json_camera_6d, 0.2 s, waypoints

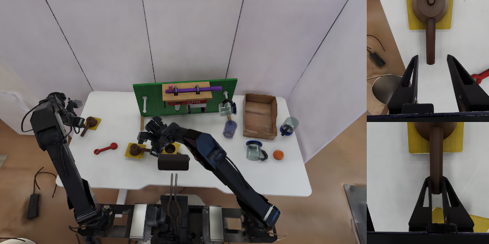R -151 138 1043, -48 44 76, 17 -80 57, 16. L -523 21 1091, 6 34 94, 97 19 -13, 41. Camera 992, 0 -57 -82
{"right": {"position": [-0.151, 0.138, 1.043], "rotation": [-0.858, -0.409, -0.311, 0.173, -0.800, 0.574], "gripper": 0.016}, "left": {"position": [-0.523, 0.021, 1.091], "rotation": [0.228, -0.919, 0.322, 0.972, 0.194, -0.133], "gripper": 0.041}}

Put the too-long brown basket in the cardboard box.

{"right": {"position": [-0.154, 0.134, 1.040], "rotation": [-0.853, -0.411, -0.323, 0.172, -0.804, 0.569], "gripper": 0.000}, "left": {"position": [-0.523, 0.021, 1.092], "rotation": [0.228, -0.919, 0.322, 0.972, 0.195, -0.133], "gripper": 0.042}}
